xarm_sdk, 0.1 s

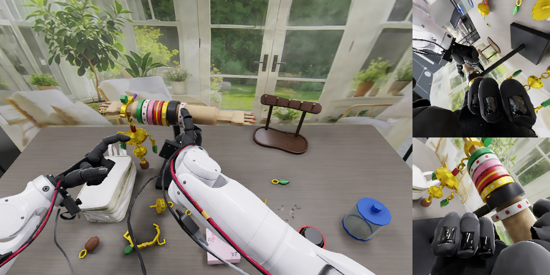R 583 79 281, 78 47 42, -50 6 86, 87, tips -57 -99 207, -44 -208 204, -10 -117 108, 4 -115 106, 15 -113 96. L 436 199 258, -11 -99 4, 99 -11 -8, 93, tips -66 102 194, -46 217 193, -8 129 111, 4 125 97, 20 119 86. Camera 87 -21 690, 73 2 -68, 2 -100 -1
right.set_servo_cartesian([583.3, 78.7, 281.1, 64.2, 16.4, 113.1])
right.set_gripper_position(750)
right.move_thumb(-57.0, -98.6, 207.2)
right.move_index(-43.5, -208.2, 204.2)
right.move_middle(-9.7, -117.4, 108.0)
right.move_ring(4.2, -115.4, 106.4)
right.move_little(15.1, -112.8, 96.4)
left.set_servo_cartesian([435.6, 198.7, 257.9, -66.2, 84.9, -162.7])
left.set_gripper_position(850)
left.move_thumb(-66.3, 102.3, 194.4)
left.move_index(-46.2, 216.8, 192.6)
left.move_middle(-8.1, 128.7, 111.0)
left.move_ring(4.3, 125.1, 96.5)
left.move_little(20.3, 118.7, 86.2)

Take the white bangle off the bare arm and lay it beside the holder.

right.set_servo_cartesian([590.2, 77.7, 284.8, 64.2, 16.4, 113.0])
right.set_gripper_position(771)
right.move_thumb(-56.4, -99.1, 207.3)
right.move_index(-42.8, -207.5, 204.4)
left.set_servo_cartesian([435.8, 199.0, 257.9, -66.8, 84.8, -163.2])
